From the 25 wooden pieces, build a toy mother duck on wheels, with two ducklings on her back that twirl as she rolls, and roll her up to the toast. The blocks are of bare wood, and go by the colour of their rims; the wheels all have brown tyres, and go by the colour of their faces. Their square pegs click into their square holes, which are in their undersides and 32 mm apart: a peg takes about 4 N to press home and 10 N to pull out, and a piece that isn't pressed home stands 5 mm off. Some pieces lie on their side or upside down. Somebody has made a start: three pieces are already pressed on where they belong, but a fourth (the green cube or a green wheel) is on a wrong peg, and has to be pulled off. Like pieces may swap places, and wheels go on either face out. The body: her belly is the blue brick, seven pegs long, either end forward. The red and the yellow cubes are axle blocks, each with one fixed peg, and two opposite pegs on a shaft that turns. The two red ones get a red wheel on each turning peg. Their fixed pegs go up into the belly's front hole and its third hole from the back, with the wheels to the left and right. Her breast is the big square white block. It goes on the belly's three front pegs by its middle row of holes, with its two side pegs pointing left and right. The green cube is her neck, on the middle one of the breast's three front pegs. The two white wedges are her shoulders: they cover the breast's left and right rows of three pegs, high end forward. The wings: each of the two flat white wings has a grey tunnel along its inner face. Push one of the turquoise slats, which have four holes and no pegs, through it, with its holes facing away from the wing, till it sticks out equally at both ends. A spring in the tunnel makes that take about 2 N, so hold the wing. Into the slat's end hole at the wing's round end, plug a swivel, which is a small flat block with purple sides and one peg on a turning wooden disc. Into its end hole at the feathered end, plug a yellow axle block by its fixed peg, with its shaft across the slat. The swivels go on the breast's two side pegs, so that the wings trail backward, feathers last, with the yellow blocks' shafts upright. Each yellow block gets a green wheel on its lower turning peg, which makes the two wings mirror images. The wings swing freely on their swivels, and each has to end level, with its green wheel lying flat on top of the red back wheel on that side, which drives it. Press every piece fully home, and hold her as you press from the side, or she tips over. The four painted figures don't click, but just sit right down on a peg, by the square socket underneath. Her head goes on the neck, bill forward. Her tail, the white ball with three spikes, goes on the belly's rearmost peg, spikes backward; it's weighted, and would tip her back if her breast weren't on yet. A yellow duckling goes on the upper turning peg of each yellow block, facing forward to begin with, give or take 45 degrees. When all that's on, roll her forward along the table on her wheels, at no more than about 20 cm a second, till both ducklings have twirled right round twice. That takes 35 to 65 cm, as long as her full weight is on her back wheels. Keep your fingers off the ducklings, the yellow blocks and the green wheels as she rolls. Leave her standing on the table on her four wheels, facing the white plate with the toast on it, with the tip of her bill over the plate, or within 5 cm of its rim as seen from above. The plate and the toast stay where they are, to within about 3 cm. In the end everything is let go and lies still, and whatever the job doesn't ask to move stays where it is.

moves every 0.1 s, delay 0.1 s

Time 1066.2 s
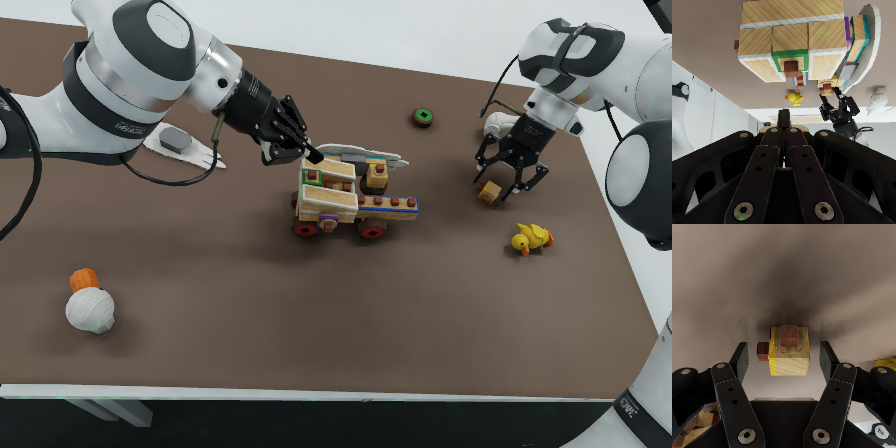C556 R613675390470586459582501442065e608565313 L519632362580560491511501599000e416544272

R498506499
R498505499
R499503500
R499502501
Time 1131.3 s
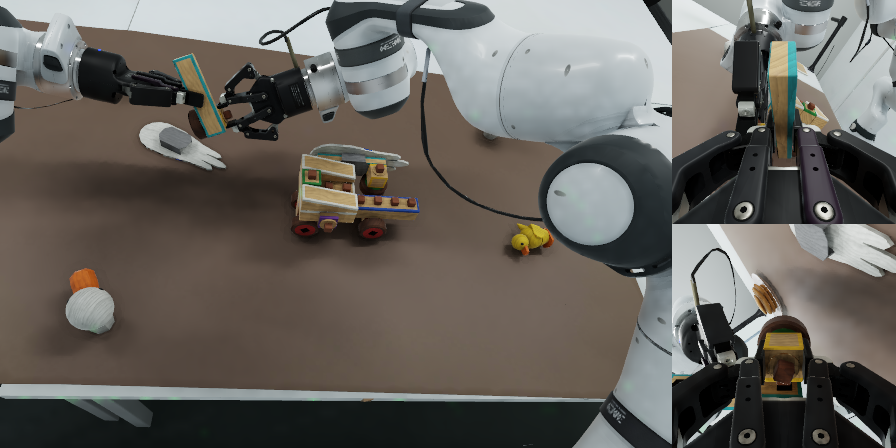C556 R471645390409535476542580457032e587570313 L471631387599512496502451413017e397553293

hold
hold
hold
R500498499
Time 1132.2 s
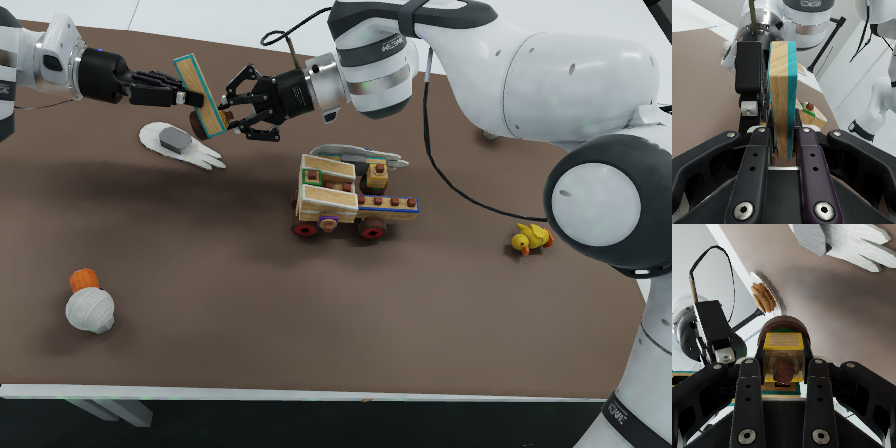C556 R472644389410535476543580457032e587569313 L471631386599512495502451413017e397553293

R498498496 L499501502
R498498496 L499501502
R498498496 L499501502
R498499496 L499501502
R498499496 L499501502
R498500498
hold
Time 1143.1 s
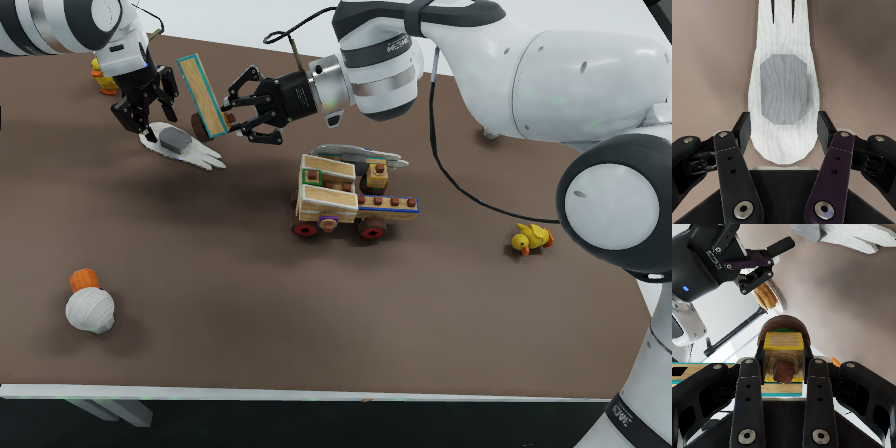C556 R473643386409535476542577452032e588566311 L445674405523597489458500409063e409562304

L502497499
L502497499
L501498499
L500498499
L500499498
hold
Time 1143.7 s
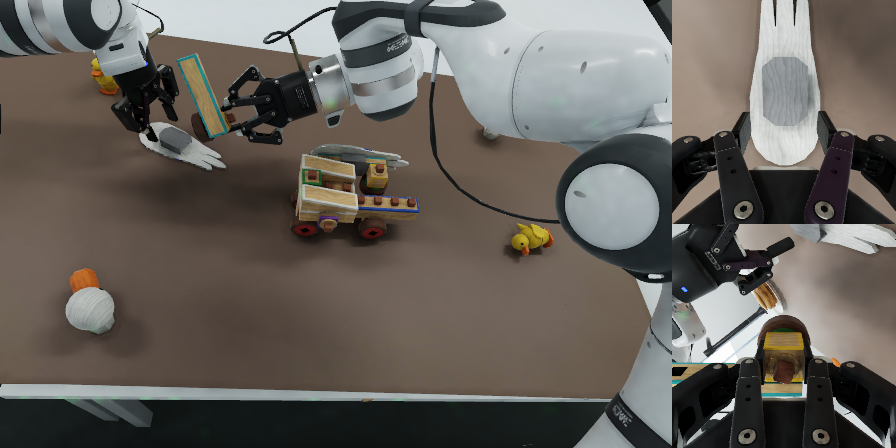C556 R473643386409535476542577452032e588566311 L446673405524597489458500409063e409562304

hold
hold
hold
hold
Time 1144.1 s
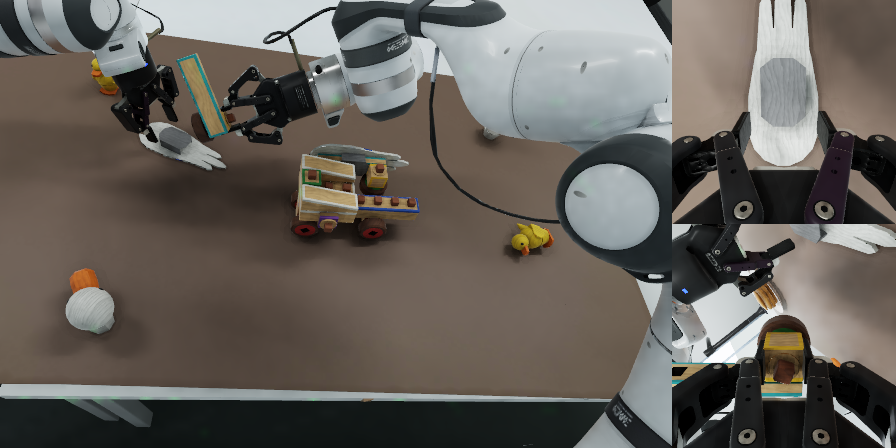C556 R473643386409535476542577452032e588566311 L446673404524596489458500409062e409561303

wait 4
L501504500
L502507500
L503509500
L503509501
L504510502500499500500
L505511502
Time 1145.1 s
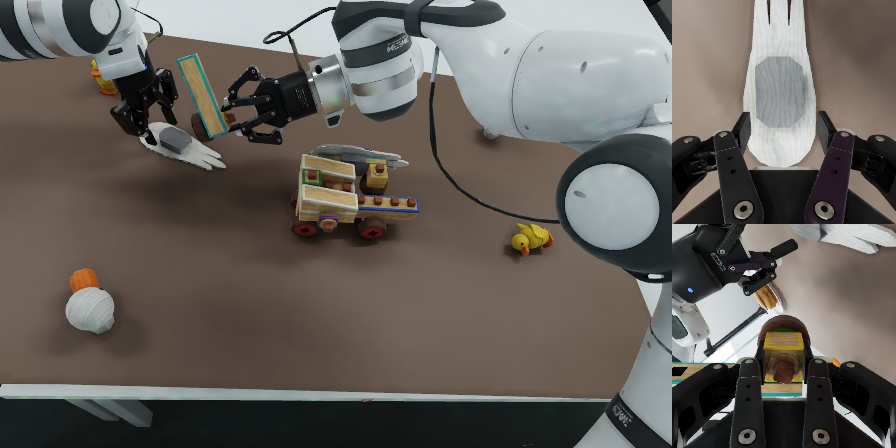C556 R473643386409535476542577452032e588566311 L445675403524596489458500409062e409561303

L505510503
L505510504
L505509504
L505508505
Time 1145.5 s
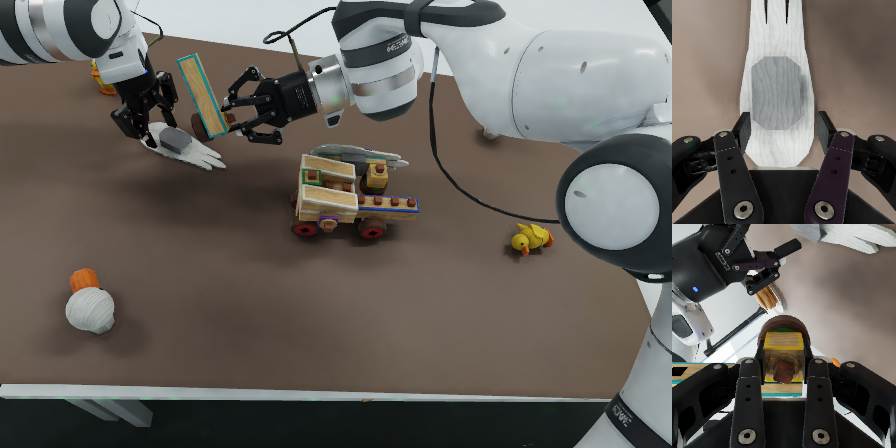C556 R473643386409535476542577452032e588566311 L445676403524597489459500409062e409561303

L505508505
L505507505
L505507505
L505507505
L505506505
L504504505500500500460
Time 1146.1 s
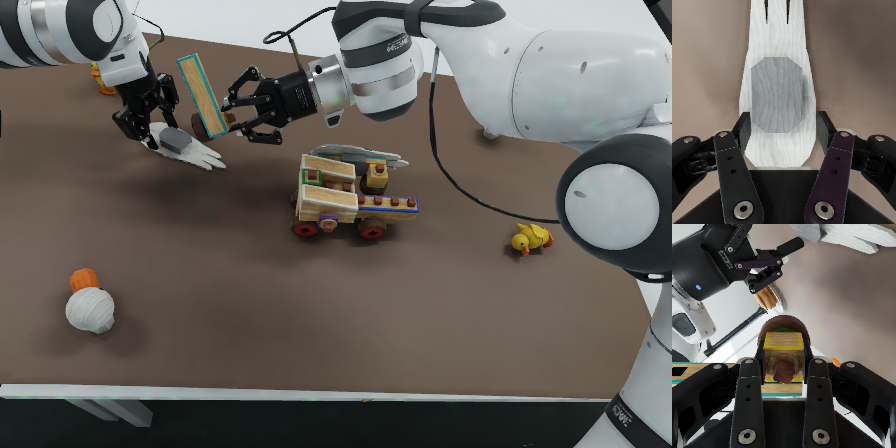C556 R473643386409535476542577452032e588566311 L446677403524596489459500409062e409562304

L503501505500500501460
L501499504500499501460
L500500501499499501460
L499501500499499501460
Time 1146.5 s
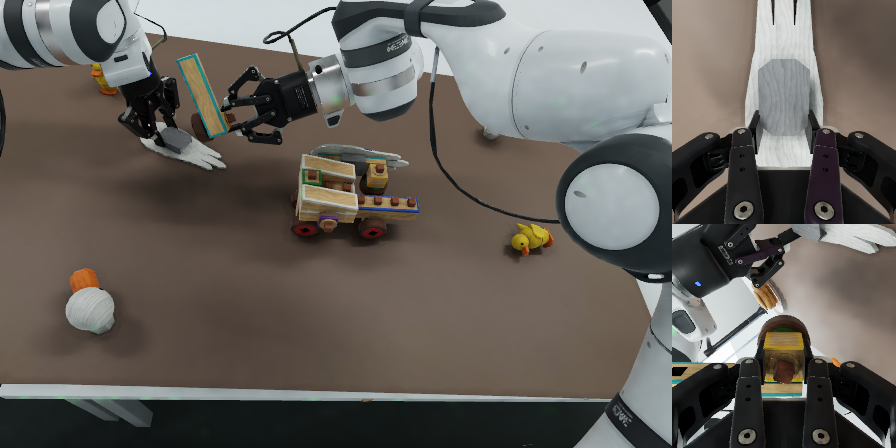C556 R473643386409535476542577452032e588566311 L447677404524596490459501409042e409563305

L499501499499500501460
L499501499499500501460
L499501499
L499501499
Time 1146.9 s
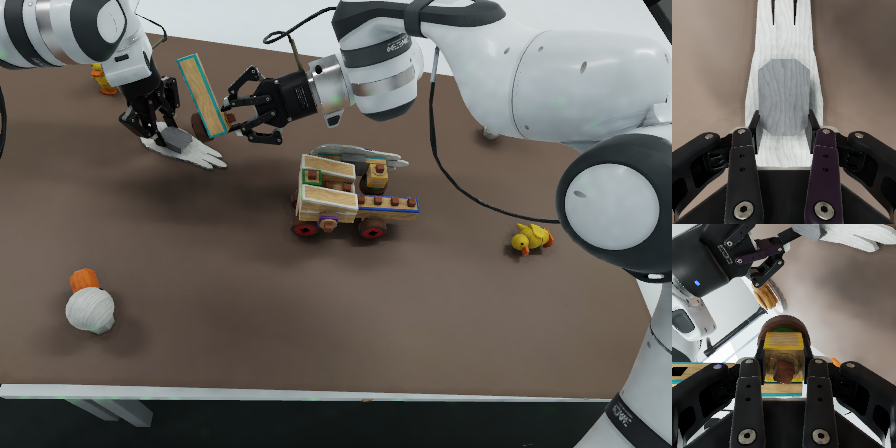C556 R473643386409535476542577452032e588566311 L447677404524596490459501409042e409563305

L499501499
L498501499
L498501499
L498501499
L498501499
L498501499
L498501499
L498501499
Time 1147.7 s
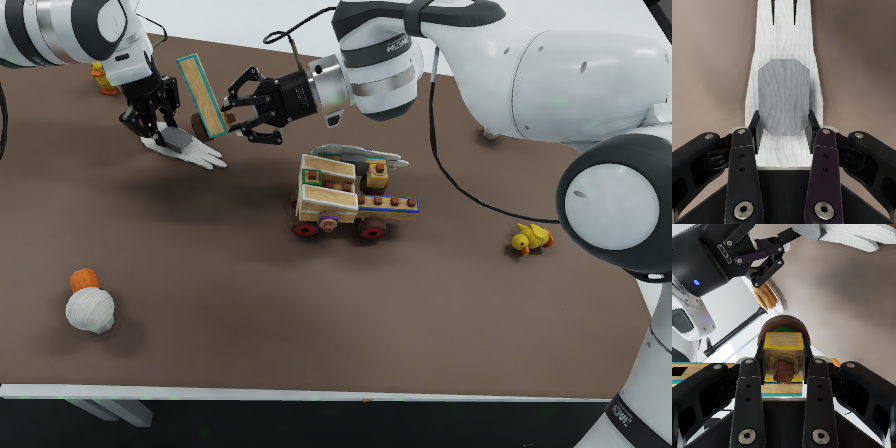C556 R473643386409535476542577452032e588566311 L447677404524597489459500409042e409563305

L498501499
L498501499
L498501499
L498501499
L499501499
L499501499
L499497499
L499494499
L502485496498496500490
L504476493496491499490
L510467484491481497490
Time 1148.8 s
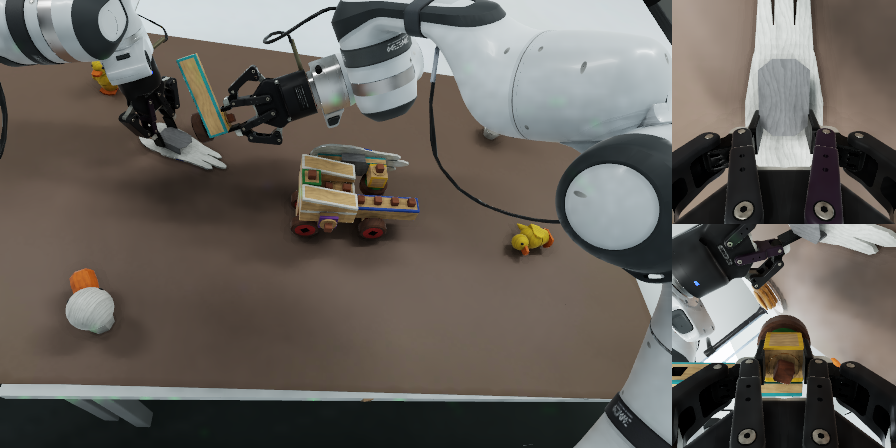C556 R473643386409535476542577452032e588566311 L447677403523596487461497408042e409563305

L516460476487472496490
R505497503505498500490 L522454467483464494490
R509494507509495499490 L526452462481459492490
R516491513521489498490 L527453457479457493490
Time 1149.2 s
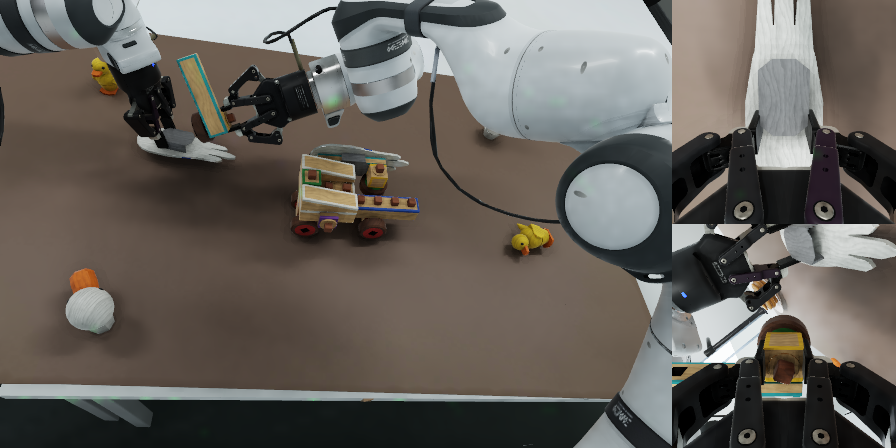C556 R474643387410535476543578454032e588566311 L451669396529593478492480402042e409560302

R522487518531483497490 L526456454477456494490
R523488519539477497490 L526456453475457495490
R522491518542473497490 L526457453474458495490
R521496516543469497490 L526457454473459496490
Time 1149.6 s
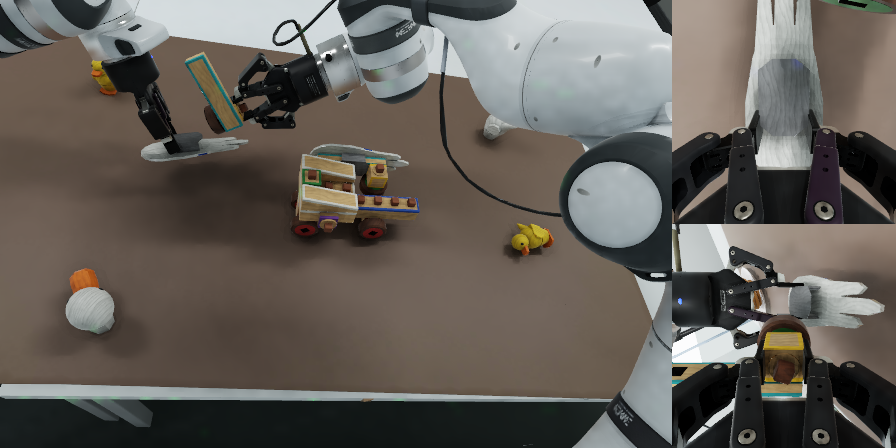C556 R480640392415547475550586491032e589566311 L457660383541586469532455417042e409555296

R519499515542467497490 L526457454471459498490
R519502517541466498490 L526457454470460499490
R519504520540465498490 L527456454469461500490
R518506522534468498490 L527456455468463500490
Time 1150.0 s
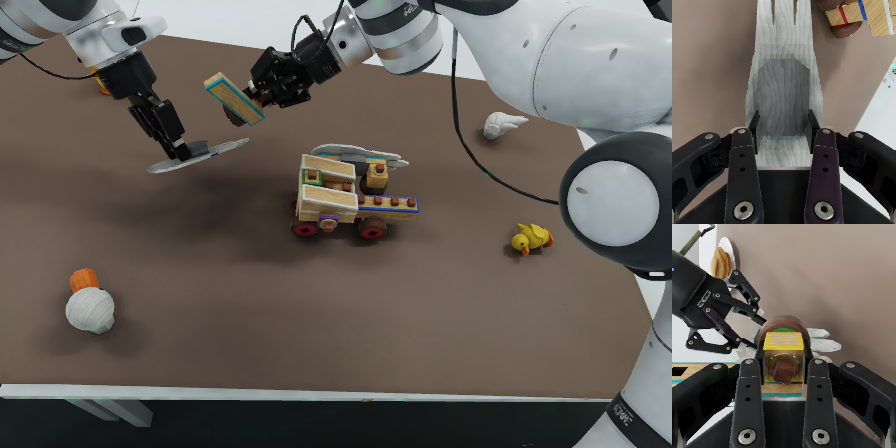C556 R487638396425560473547577543032e589567312 L464651370552576460561435455042e408551289

R518508523528471498490 L527457455467464501490
R510511518519479498490 L526458457467466502490
R502513513512485498490 L525459458467468502490
R489521504506490498490 L521465466474474501490
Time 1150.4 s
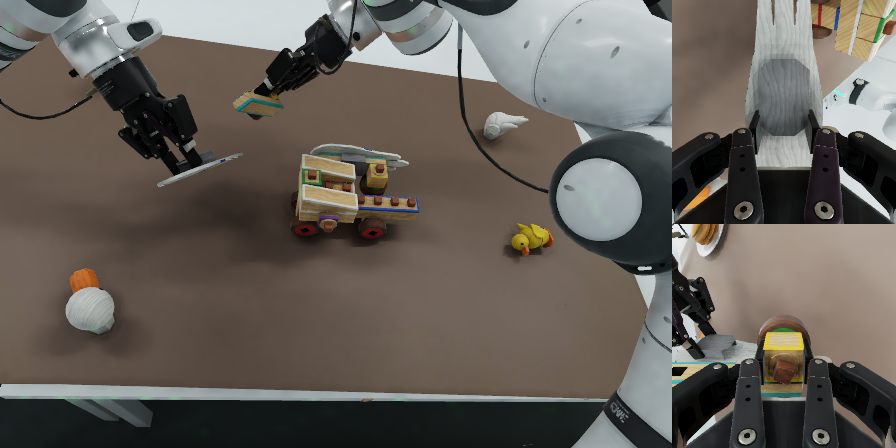C556 R492639402431567473536564568032e589569314 L470642358561564453573432503042e408548283

R480527497504493498490 L517470474481479499490
R473533492502495498490 L513477484490485498490
R469537492503496499490 L510481491496490496490
R469539492503497499490 L509483496499493495490
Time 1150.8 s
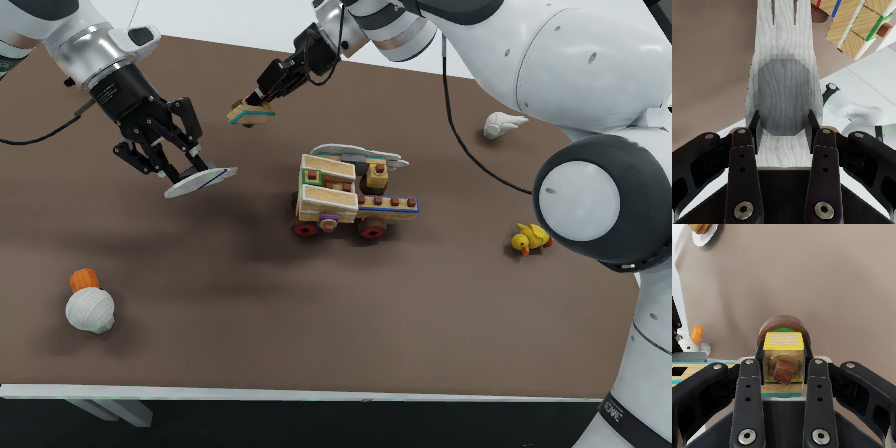C556 R485645399432568471534564569032e586573315 L472639352565558451574437524042e408546280

R469539491503497499490 L508484498501494495490
R475534489502497499490 L508484499501494495490
R481529487502497499490 L509484499502494495490
R491520485502497499490 L507487498502495496490
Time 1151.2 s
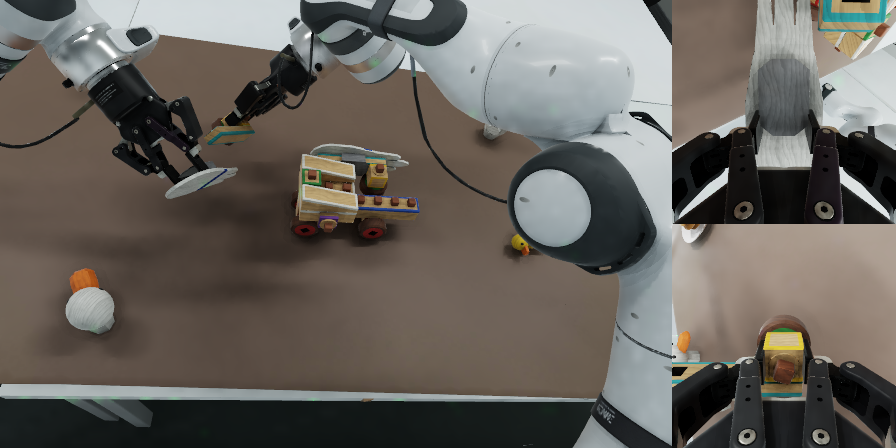C556 R478654396433568471534563570032e582576316 L473637352567557452572436526042e407545278

R499513483502498500490 L505491499502497497490
R505508482502498500490 L502496500502498498490
R509504480 L501501502
R509500481 L501503503
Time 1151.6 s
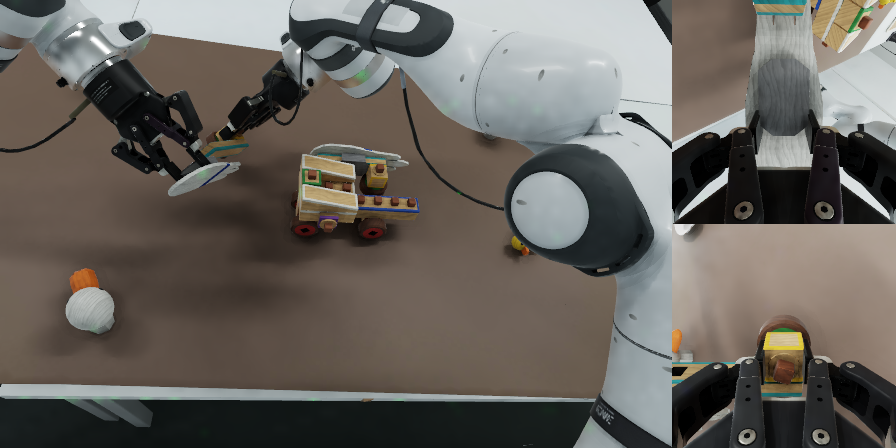C556 R477659392434569471534562571032e582575315 L474634351570556455570434528042e407544275

R509497483 L501504503
R506496487 L501503503
R504497491 L501502502
R502497493 L501502502
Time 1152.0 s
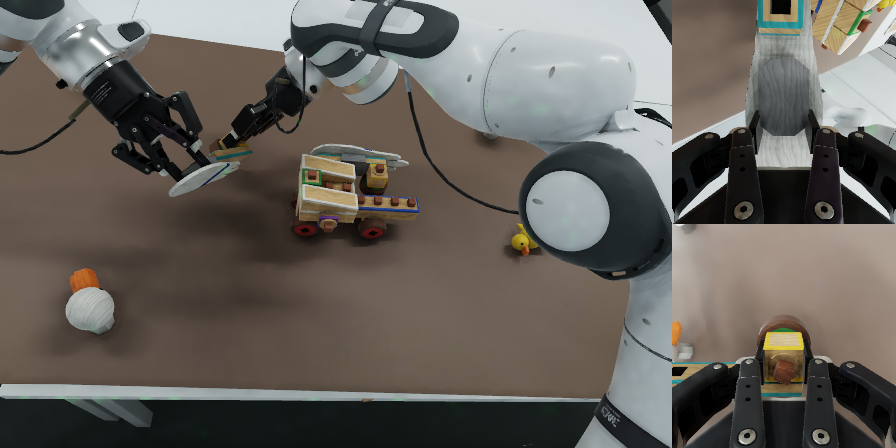C556 R479659389434570471534562571032e583572314 L474634351570556456570434528042e407544274

R501497495 L501502502
R501497496 L501502502
R501497496 L501501502
R502498497 L501501502
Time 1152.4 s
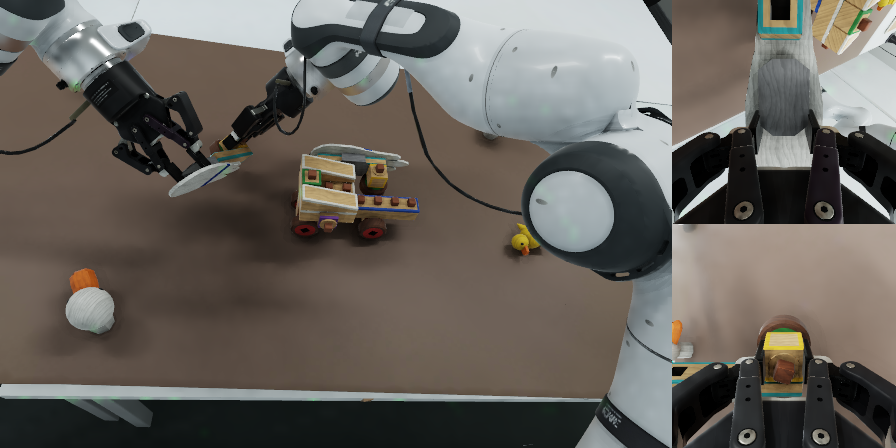C556 R479659389434569471533562571032e583571313 L474635351570556455570434527042e407544275

R502498498 L501500502
R501499499 L501499502
L500498502
L500498502
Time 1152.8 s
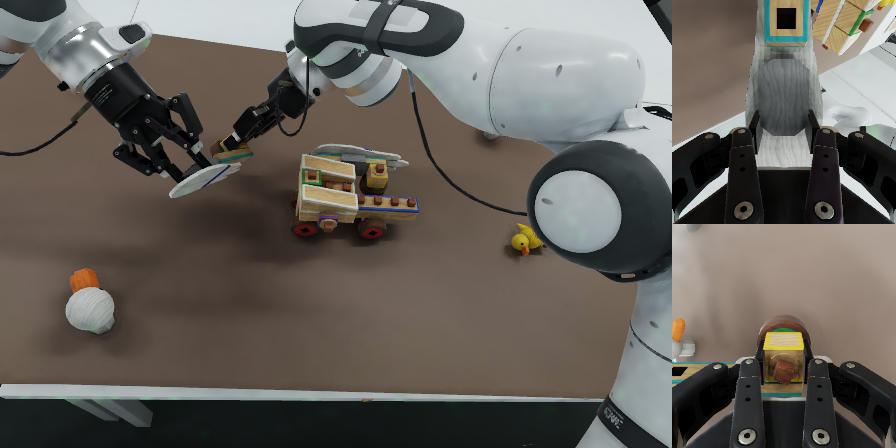C556 R479658388433569471532562572032e583570313 L475635351570555455570434527042e407544275

hold
hold
hold
hold
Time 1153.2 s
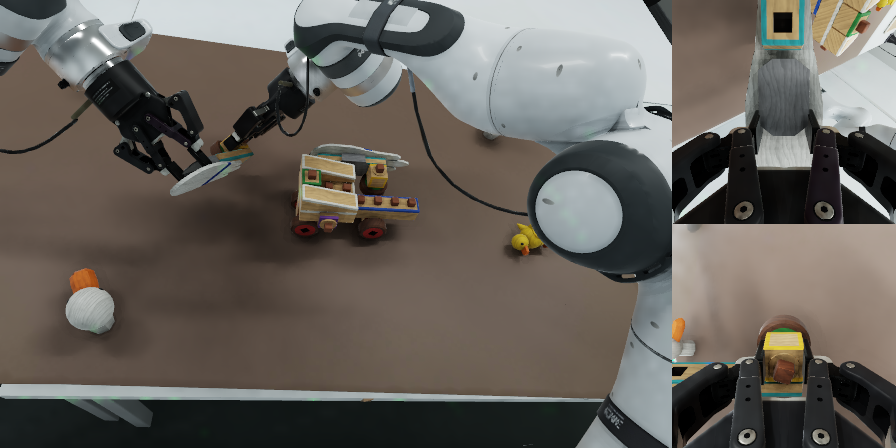C556 R479658388433569471533562572032e583570312 L475635352570556456570433527042e407544275

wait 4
R499501499501499501490
R499501498
R499501497501498502490
R499501496501498503490
R499501497
